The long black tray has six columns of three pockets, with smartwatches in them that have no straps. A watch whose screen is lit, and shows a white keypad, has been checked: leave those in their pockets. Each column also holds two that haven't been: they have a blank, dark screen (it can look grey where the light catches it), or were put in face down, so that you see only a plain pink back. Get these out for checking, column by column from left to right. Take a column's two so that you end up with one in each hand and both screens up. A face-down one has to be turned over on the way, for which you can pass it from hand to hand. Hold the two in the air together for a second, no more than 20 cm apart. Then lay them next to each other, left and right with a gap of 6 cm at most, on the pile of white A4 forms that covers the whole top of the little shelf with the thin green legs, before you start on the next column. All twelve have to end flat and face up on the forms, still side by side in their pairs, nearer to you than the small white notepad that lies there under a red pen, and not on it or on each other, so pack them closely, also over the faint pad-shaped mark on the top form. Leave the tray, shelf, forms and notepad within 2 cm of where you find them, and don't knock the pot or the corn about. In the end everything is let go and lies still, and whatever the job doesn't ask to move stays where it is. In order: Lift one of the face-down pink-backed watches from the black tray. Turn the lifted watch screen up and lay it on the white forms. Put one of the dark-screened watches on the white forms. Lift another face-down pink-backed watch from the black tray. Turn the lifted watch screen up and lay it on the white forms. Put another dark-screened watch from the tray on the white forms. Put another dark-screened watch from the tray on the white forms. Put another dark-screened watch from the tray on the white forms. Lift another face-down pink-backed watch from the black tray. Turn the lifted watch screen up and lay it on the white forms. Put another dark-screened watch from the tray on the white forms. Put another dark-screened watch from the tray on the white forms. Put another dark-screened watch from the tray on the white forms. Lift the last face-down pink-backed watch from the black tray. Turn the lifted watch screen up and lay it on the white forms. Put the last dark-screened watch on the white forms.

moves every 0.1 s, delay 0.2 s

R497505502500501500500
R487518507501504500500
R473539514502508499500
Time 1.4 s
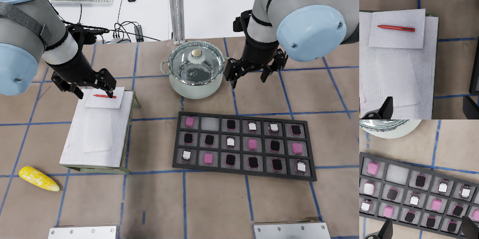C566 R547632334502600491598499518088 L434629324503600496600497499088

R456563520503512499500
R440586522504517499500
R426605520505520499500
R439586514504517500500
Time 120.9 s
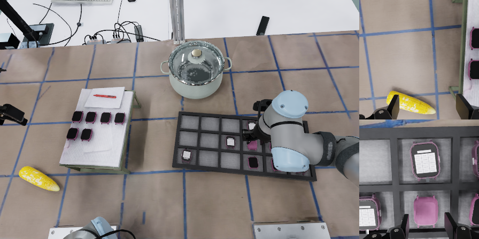C566 R566695308500600500599500489049 L365641309500600500600500494075

L563526495487501476500
L581529491483501469500
L597527487478499463500
L609521483474497459500
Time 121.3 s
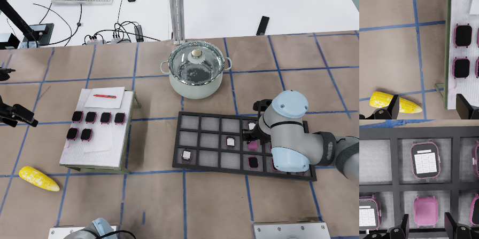C566 R566695308500600500599500489049 L374645309513599493599487494075

L618511481470495456500
L623500479465493455500
L623488480461490456500
L620476483457488457500
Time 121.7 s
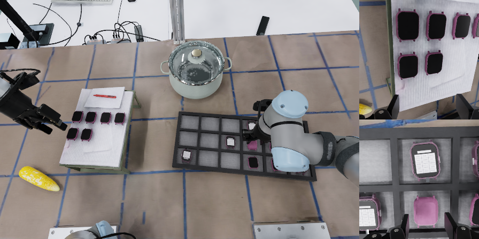C566 R566695308500600500599500489049 L399651305544586475589455501075

L613467489454486460500
L605460497452484464500
L595457505451483468500
L585458513451483473500
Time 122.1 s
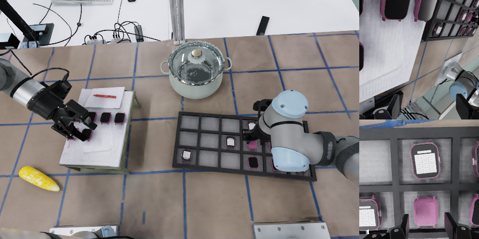C566 R566695309500600500599500489049 L428647301573552456566430528075

L575462520452484478500
L565467525454485482500
L555474527458487486500
L545480527463489490500
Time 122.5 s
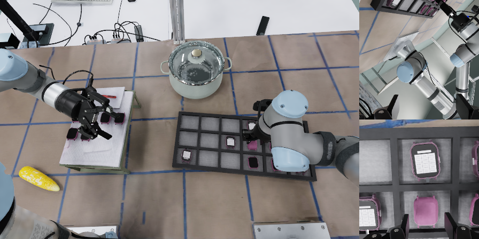C566 R566695308500600500599500489049 L450637303588514454543435563075

L535487523470491493500
L525492518478494496500
L516495512486496497500
L510497507492498499500
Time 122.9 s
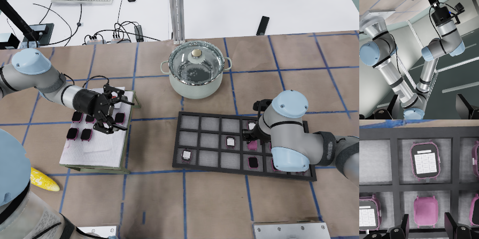C566 R566695308500600500599500489049 L461632309592491462530455584075

L505499504496499499500
L503499502
hold
hold
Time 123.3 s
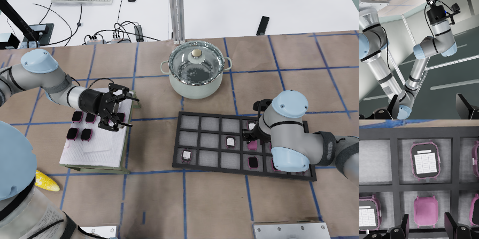C566 R566695308500600500599500489049 L464631311593486466527462589075

hold
hold
hold
hold
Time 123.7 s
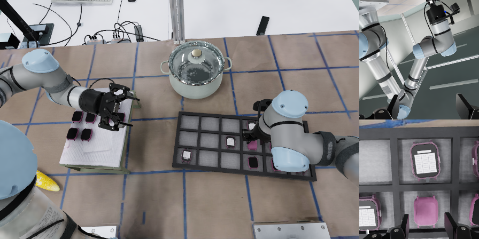C566 R566695308500600500599500489049 L464631311593486466527463589075

R501504500
R501508500
R501513500
R501517500
R500518500
R500519500
R500515500
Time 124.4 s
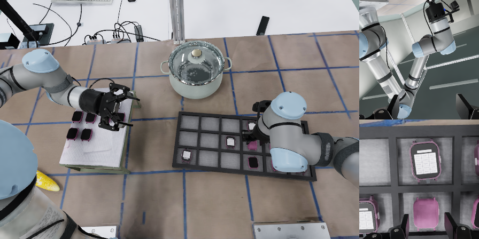C566 R567698309500600500599500489049 L465631311593486466527463589075

R500511500
R500507500
R500504500
R500502500500500500470
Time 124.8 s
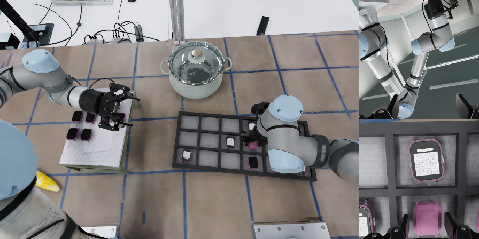C566 R567701309500600500599500489049 L465631311593486466527463589075

R500501500500500500470
R500500500500500500470
hold
R500500500500500500481
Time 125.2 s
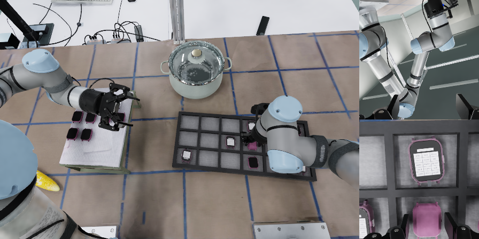C566 R567702309500600500599500489044 L465631311593486466527463589075

R500499500500500500481
R500492500500500500481
R500484500
R496475500
R492467501
R476457501504500508490
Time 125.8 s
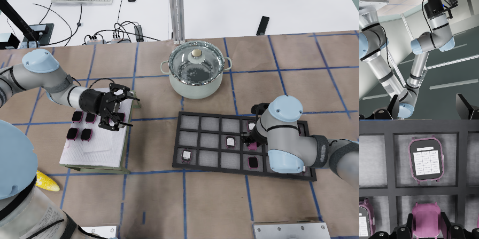C566 R566701308500600500599500489038 L465631311593486466527463589075

R462447501507499515490
R447442502510498522490
R437439502512498526490
R431439502513497529490
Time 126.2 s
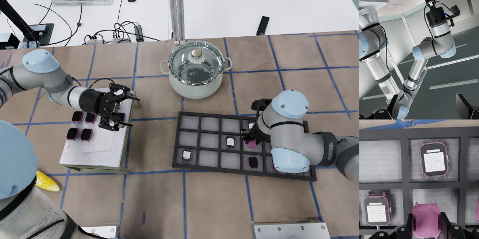C566 R562692308495600502599505490038 L465631311593486466527463589075

R445453502510498523490
R443454501510498523490
R441455501511498524490
R434451501512498526490
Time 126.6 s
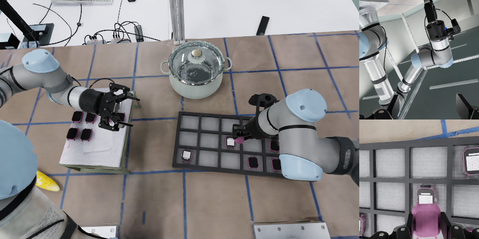C566 R547678309474596511596527493038 L465631311593486466527463589075

R428448501513497528490
R424446501514497529490
R441458500510498523490
R440458500511498523490
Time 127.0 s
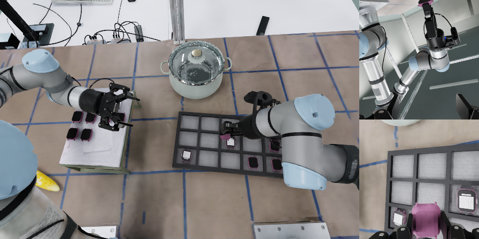C566 R532667309454587519588547498038 L465631311593486466527463589075

R438457500511498524490
R432453500512497526490
R426450500513497528490
R423449499513497529490
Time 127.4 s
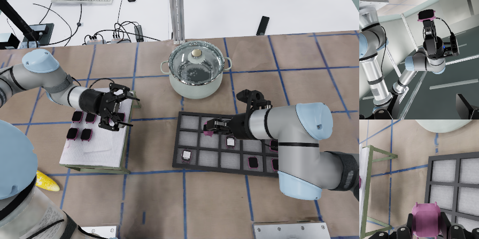C566 R516657310438574526577564505038 L465631311593486466527463589075

R421448498513497530490
R439460497510497523490
R439460497510497523490
R437460497510497524490
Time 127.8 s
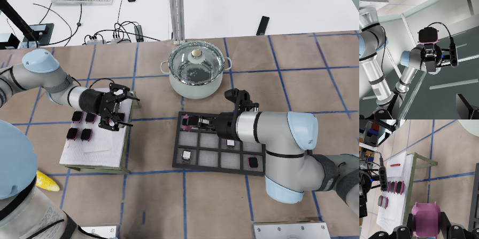C566 R499645310422554532560579514038 L465631311593486466527463589075

R435458498511497525490
R433457498512497525490
R441463497510497522490
R450468497509497519490
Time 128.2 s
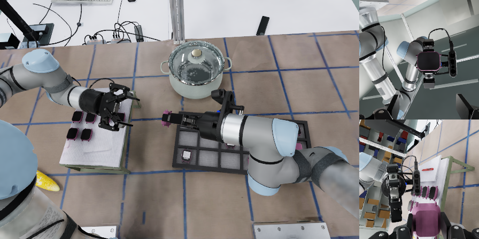C566 R484635310413535534543588522038 L465631311593486466527463589075

R465478497506498513490
R478486498504499509490
R488492499502499505490
R494496500
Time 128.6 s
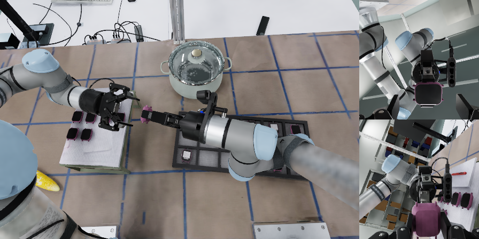C566 R471627310408517534528591529038 L465631311593486466527463589075

R497498500
hold
hold
hold
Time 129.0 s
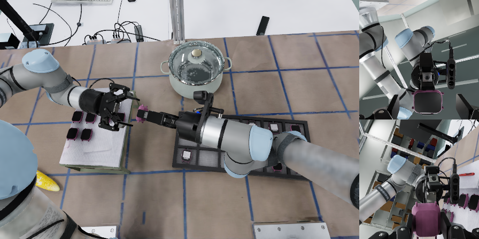C566 R469626310407514534525592530038 L465631311593486466527463589075

hold
hold
L505495497500500500491
L510490494500500500491
L515486491500500500491
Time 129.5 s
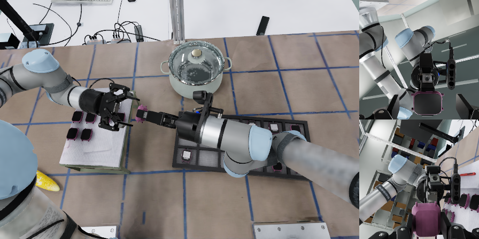C566 R469626310407514534525592531038 L465631311593486466527463589075

L519483489
L517485489
L515487491
L511490493
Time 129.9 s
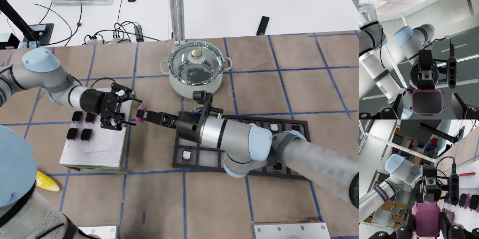C566 R469626310407514534525592531038 L467628310593486466527463589066

L508493495
L505496497
L503497498
L502499499500500500460
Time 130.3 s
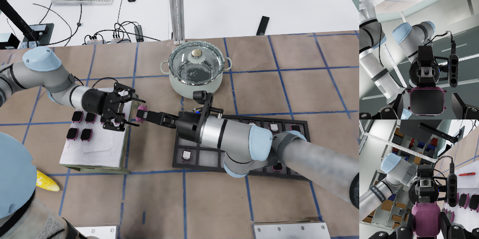C566 R469626309407514534525592531038 L470626308593486466527463589066

L501500499500500500460
L500500500500500500460
hold
L499501500500500500469
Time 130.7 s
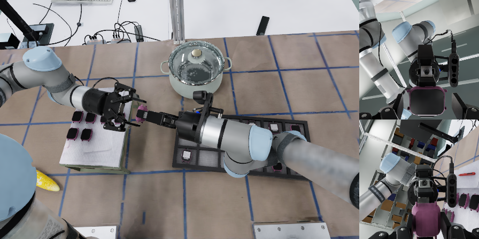C566 R469626310407514534525592531038 L471625308593486466527463589058

L499501501500500500469
L499501501500500500469
hold
hold
